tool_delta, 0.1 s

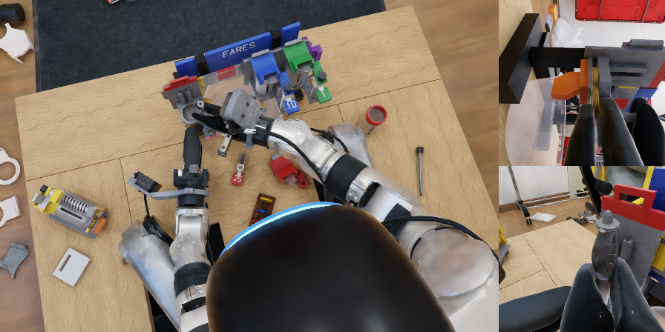R -84 620 237, -92 17 35, 36 3 93, 10. L -104 670 208, -1 -2 100, -1 -100 -2, 5. Camera 942, 0 97 22, 100 0 0

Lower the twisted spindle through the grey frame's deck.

R494499498498498502490 L500500500500500500495
